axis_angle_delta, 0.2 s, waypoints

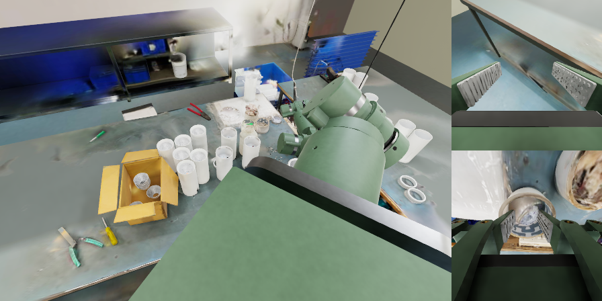R 144 -974 29, -17 -27 -95, 86 -51 0, 42. L 605 418 106, 72 0 -69, 1 -100 1, 85. Base. Head -58 48. Camera 85 -54 904, 36 -57 -74, -84 -54 0

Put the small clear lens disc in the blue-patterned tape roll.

right gripper: 4.9
base: 0.0 0.0 0.0
head: 0.1 -0.1
